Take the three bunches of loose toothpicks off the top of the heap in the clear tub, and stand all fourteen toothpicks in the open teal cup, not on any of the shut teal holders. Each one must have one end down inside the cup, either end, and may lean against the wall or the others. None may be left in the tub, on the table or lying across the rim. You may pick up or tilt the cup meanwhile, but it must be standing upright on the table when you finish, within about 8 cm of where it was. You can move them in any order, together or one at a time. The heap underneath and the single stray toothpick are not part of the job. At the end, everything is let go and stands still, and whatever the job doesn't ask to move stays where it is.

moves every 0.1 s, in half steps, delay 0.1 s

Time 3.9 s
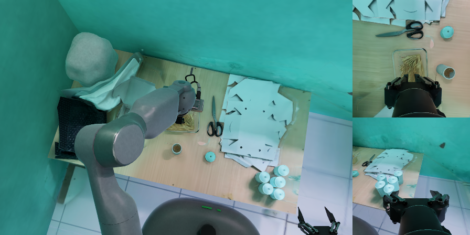C577 R625778227499559581600500501097e577738092 L504792312500600497486497401018e462648269

L512506497e521498502
L512508497501498502500e525498501
L504506499
L502506499
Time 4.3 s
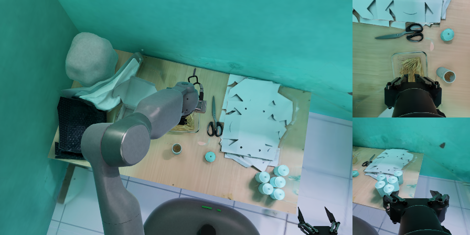C577 R625778227499559581600500501097e577738092 L506794311500600497486497401018e465648270

L504508499
L504510499
L504510499
L504510501
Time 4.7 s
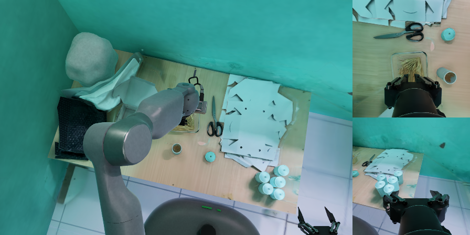C577 R625778227499559581600500501097e577738092 L507795311499600497487497401018e465649270

L504508501
L502508499e513500501
L502508499e513500501
L498510501
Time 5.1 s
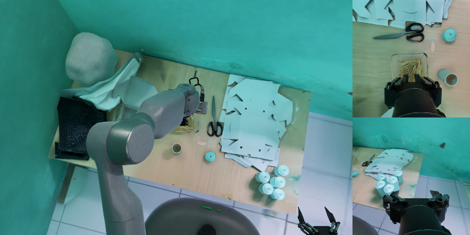C577 R625778227499559581600500501097e577738092 L507797311500600497487497401018e467650271

L500510500
L500510500
L500500500
hold
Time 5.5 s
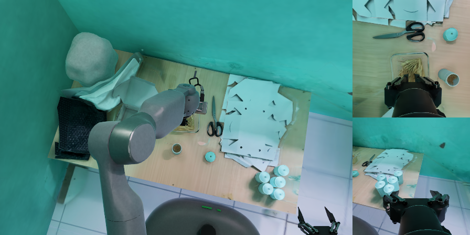C577 R625778227499559581600500501097e577738092 L507798312500600497487497401017e467650271

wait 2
L500504500500500500490
L500508500500500500490
L500506500500500500495
hold
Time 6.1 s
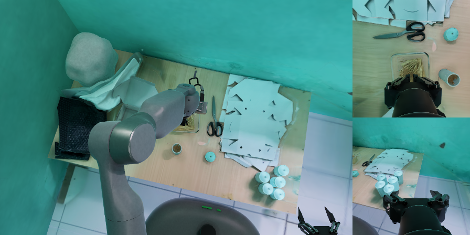C577 R625778227499559581600500501097e577738092 L507798312500600498487498401008e467650271

L499504498
L499504498
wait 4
L501480496500498485500
L502454493500494471500
L497444490501492465500
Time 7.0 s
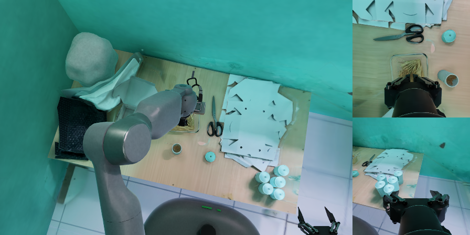C577 R625778227499559581600500501097e577738092 L508795311507600497487498401008e462649270

L502450483500494463500
L496462472499494465500
L496466472499494465500
L499470465499494465500e393522457
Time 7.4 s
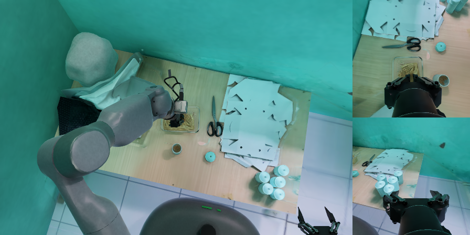C577 R625778227499559581600500501097e577738092 L509785308533594499492501400008e441647262

L497474466499494465500e394532452
L502478460498494463500
L500480461501494465500
L499486457501492465500
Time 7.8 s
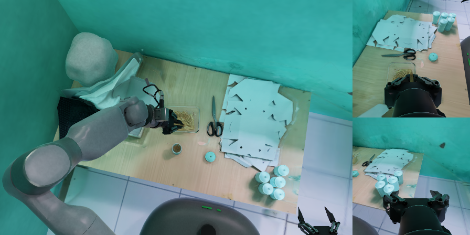C577 R625778227499559581600500501097e577738092 L509779301557582500497502400008e420653253

L498490455499494465500
L498494455499494465500
L497494459499494465500
L497500474499496480500
